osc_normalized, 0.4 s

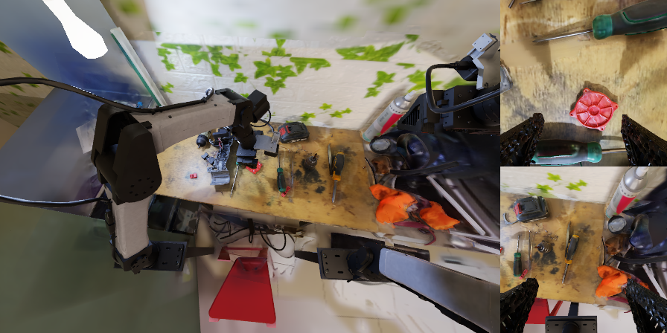R 273 -360 297, 44 0 -90, -3 -100 -1, 94. L 331 -6 49, -5 -25 -97, -99 17 1, 81. Camera 34 -15 561, 45 5 -89, 4 -100 -3

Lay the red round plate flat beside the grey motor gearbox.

[0.000, 0.000, 0.000, 0.000, 0.000, 0.000, -1.00, -0.003, 0.002, -0.002, 0.000, 0.001, -0.001, -0.74]
